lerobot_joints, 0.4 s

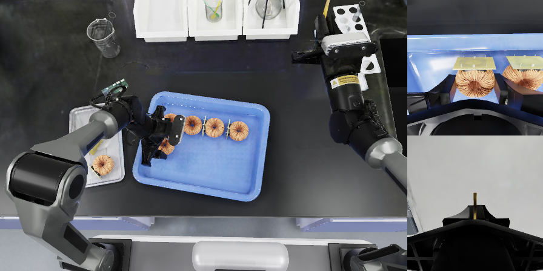R joints 17 88 -48 16 -40 -11, 453 -196 317, 99 12 7, -12 99 1, 4. L joints -14 106 -57 -18 45 98, 299 172 26, -1 -22 -98, 98 -17 3, 53. Camera 2 4 856, 36 7 -93, 2 -100 -7
{"right_j1.pos": 17.3, "right_j2.pos": 88.0, "right_j3.pos": -48.4, "right_j4.pos": 15.7, "right_j5.pos": -39.8, "right_j6.pos": -10.5, "right_grip.pos": 4, "left_j1.pos": -14.2, "left_j2.pos": 106.2, "left_j3.pos": -57.1, "left_j4.pos": -17.9, "left_j5.pos": 45.1, "left_j6.pos": 98.5, "left_grip.pos": 62}

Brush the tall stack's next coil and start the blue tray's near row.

{"right_j1.pos": 17.3, "right_j2.pos": 88.0, "right_j3.pos": -48.4, "right_j4.pos": 15.7, "right_j5.pos": -39.8, "right_j6.pos": -10.5, "right_grip.pos": 0, "left_j1.pos": -14.5, "left_j2.pos": 106.7, "left_j3.pos": -57.5, "left_j4.pos": -17.1, "left_j5.pos": 46.2, "left_j6.pos": 97.8, "left_grip.pos": 15}
